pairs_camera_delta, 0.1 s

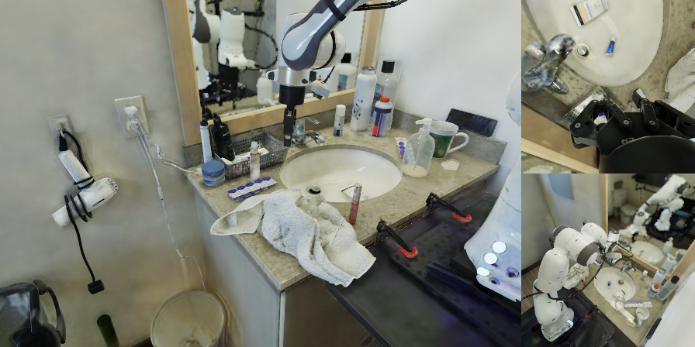R 83 -102 944, -5 91 42, -13 41 -90, 55. Camera 503, -1 -86 -51

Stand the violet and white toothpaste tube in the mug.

position x=-37 y=-8 z=+38 rotation rx=-2.0 ry=-1.4 rz=-0.7 grip=-1
